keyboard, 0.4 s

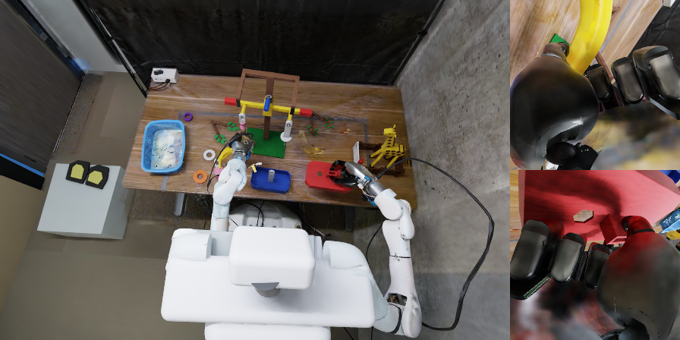R 318 1034 384, -65 75 11, -19 -1 -98, 18, tips -25 -147 237, -25 -174 238, -7 -144 142, 13 -145 137, 32 -150 128. L -69 1070 513, -30 92 25, 14 -22 97, 23, tips -31 153 230, -34 187 232, -12 152 144, 5 158 133, 24 163 123. Camera 1254, 0 93 36, 100 0 0

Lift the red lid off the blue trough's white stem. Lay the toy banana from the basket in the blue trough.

R> x18 L> d53 f3 s18 k2 e10 x23
